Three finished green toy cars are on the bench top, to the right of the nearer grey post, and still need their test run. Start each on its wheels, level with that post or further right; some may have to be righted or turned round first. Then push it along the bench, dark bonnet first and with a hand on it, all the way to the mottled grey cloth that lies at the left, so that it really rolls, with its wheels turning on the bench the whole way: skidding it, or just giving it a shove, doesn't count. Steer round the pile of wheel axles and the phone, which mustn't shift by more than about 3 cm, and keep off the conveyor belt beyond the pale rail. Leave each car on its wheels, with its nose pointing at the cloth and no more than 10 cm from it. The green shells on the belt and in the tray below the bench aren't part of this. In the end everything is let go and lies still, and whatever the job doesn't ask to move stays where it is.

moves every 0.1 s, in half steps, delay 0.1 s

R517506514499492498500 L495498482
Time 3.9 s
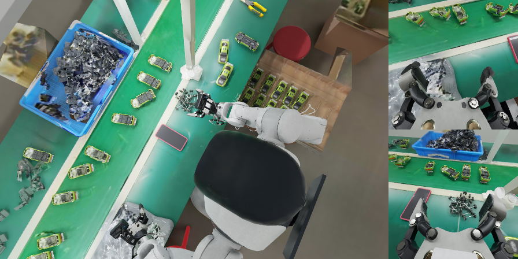C581 R489771326410530530531498595121e623741289 L425768193441558556567497574120e536751146

R532512526497484495500 L491494466
R565526556500474488494 L482492442
R585532572501462486494 L478492426
R600540591503458480492 L475492416
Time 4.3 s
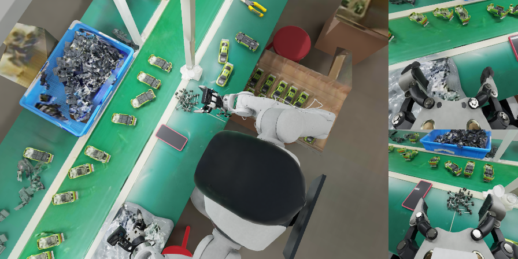C581 R497774331407534513514500599118e627734296 L422766186441557557568497573120e534750142

R603540597502454478495 L475492416
R601542602505448477493 L475492420
R596544605507446476495 L478492426
R581540602511446474494 L485494442
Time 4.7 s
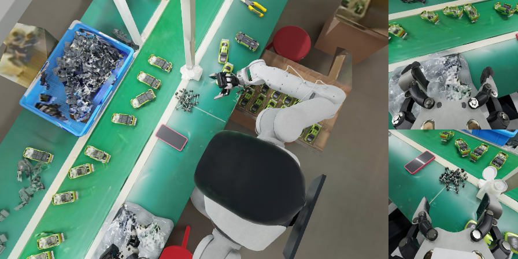C581 R518782348415547478475500597109e627720316 L417763170441557557568497573120e530746135

R566534596512446475500e412406648 L488496457
R550530580513446477495e393400638 L495500478e498480476
R552538567515444474500e370414616 L500502491e505482479
R547536565521440472500 L504504498
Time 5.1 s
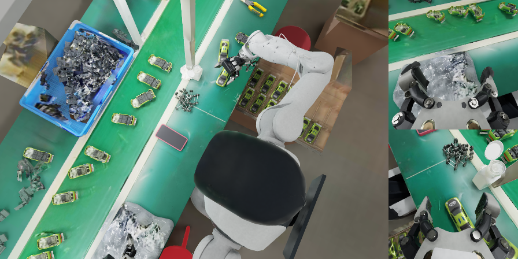C581 R530788365436561453439498579103e610706341 L415762163441558556567497574120e528744131

R544536560524436473500
R536528544522444477500
R532524533523452479500
R518514520517466489500 Le502488487
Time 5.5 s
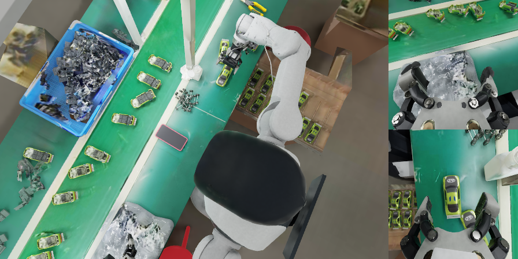C581 R537794376470578445412499547102e584695355 L415763163441558556567497574120e529742130

R506506511511478494500e466486505 Le503486485
R505504504505490497500e481488503
hold
hold
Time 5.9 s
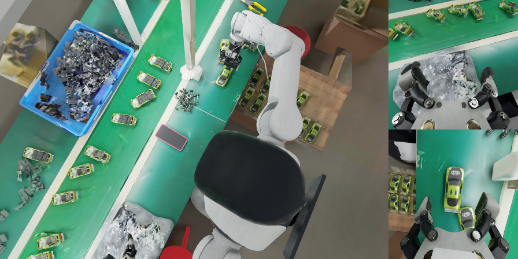C581 R539795378480582447406500534102e578694356 L415763163441558556567497574120e529741128

hold
hold
R498524492500502500494
R496546484500506500494
R502552487499504498488
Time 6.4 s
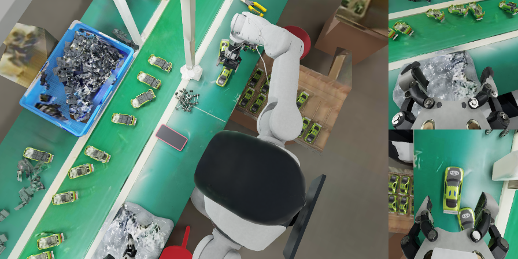C581 R538798377479582448407499536099e577695356 L415763163441558556567497574120e529741128

R505548493499502498488
R505530497501500497488
R505512497501500497488e487502500
R500500500500500500488e489496501
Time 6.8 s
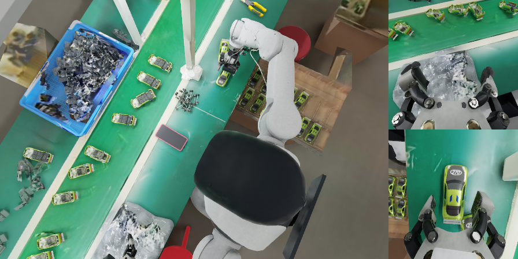C581 R538806375479583448407500537083e574698356 L415763163441558556567497574120e529741128

R503500501499498498488
R501500502500500500488
R500500500500500500488
R502500499500500500488
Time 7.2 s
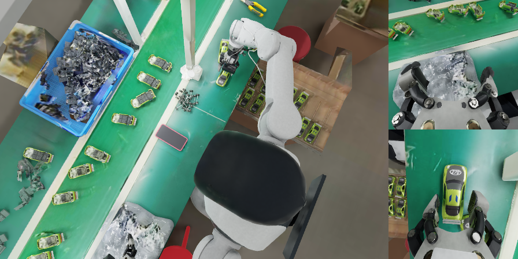C581 R538806376479583448407500537065e572698356 L415763163441558556567497574120e529741128

R502500499500500500488
R502500499500500500488
R503500501500500500489
R501500502500502500492
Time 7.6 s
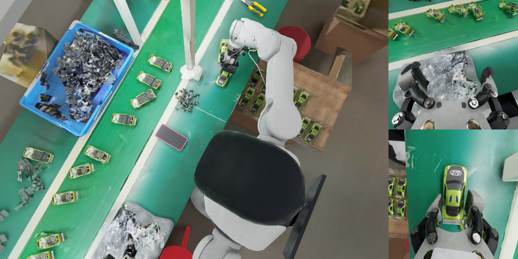C581 R538806375479583448407500537051e572698356 L415763163441558556567497574120e529741128

R501500502500502500493
R501500502500500500494
R500500500500500500494
R500500500500500500504
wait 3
R492500486500496500500
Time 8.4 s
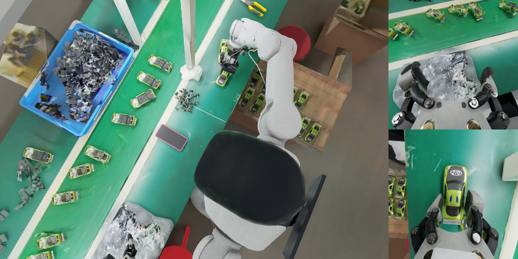C581 R538806376479583448407500537050e572698356 L415763163441558556567497574120e529741128

R486500471500490500500
R474502444500484500500
R466502425500478500500
R462502405500476500500e491472500
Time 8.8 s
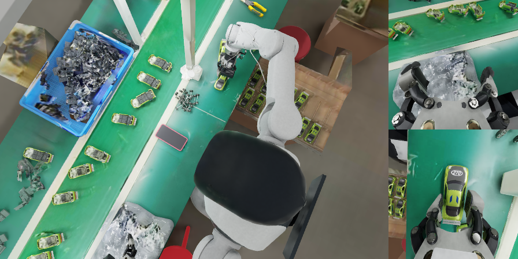C581 R534806367484583446404500529050e573695356 L415763163441558556567497574120e529741128

R460504394500476500500e487474500
R466504387500478500500
R469504385500482500500
R472502386500490500500
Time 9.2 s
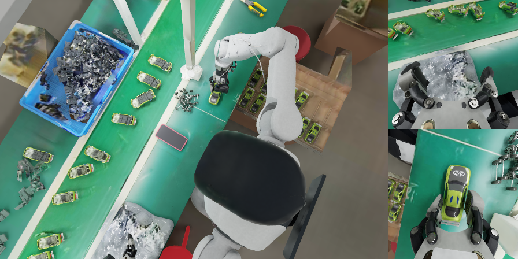C581 R526806346492583444401499514051e572691356 L415763163441558556567497574120e529741128

R475502384
R478504384499502498500
R480504383499504498500
R480504383499508498500
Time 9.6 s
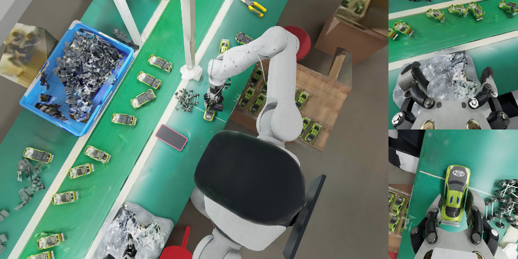C581 R519806323491583445401499514052e571690356 L415763163441558556567497574120e529741128

R481506381499510498500
R479506382498514496504
R478506384498516496500
R476508385498520496500e425510493
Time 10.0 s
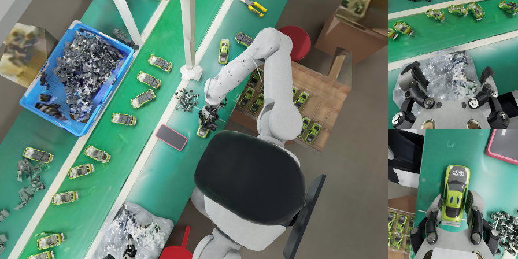C581 R511806299484583446403498525052e565693356 L415763163441558556567497574120e529741128

R472508386498526496500e411514487
R468508392500530496500
R464508392499534494500
R456508394497536495500e405542463
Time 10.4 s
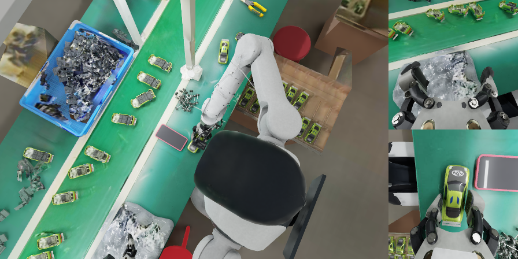C581 R500806278471583452412497547053e549696353 L415763163441558556567497574120e529741128

R449508398495538496500e383532445
R442510406497536495500
R436510412500532496504
R425508420500524496500e390500403
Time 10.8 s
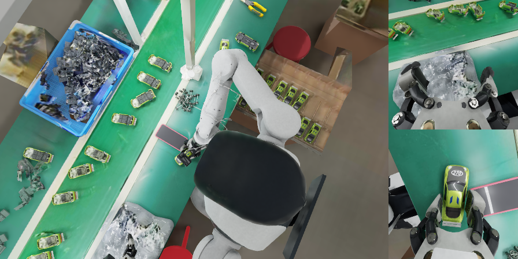C581 R484806260458582461431498572054e527702341 L415763163441558556567497574120e529741128

R420508425498518496500e409496404
R412508434499502498500
R408508436502486499500
R406506440502474499500
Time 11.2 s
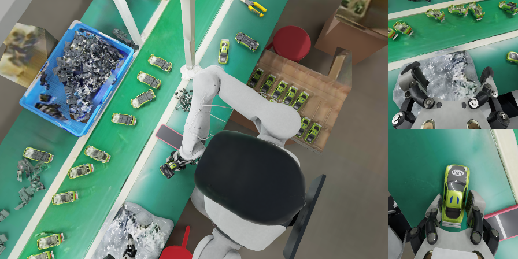C581 R465807245456582464437500577055e510701323 L415763163441558556567497574120e529741128

R406506440502464499500e452480408
R415508444503458501500e457480400
R420508450504454503500
R437508459504460503500
